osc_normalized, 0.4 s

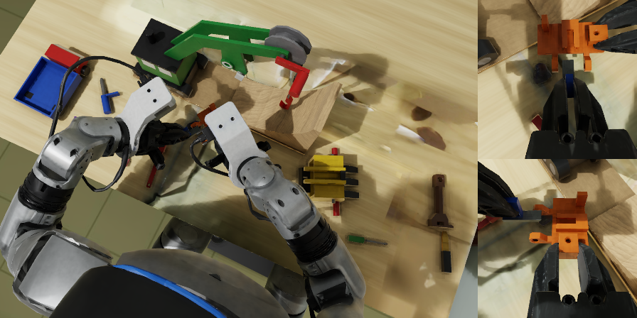R 257 98 68, 40 64 -66, 85 -53 0, 17. L 232 164 75, 52 -50 -69, -51 -83 22, 6. Camera 107 -5 712, 19 9 -98, 43 -90 0

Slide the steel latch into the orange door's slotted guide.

[0.000, 0.000, 0.000, 0.000, 0.000, 0.000, 0.94, 0.036, -0.055, -0.027, -0.011, -0.003, -0.010, 1.00]
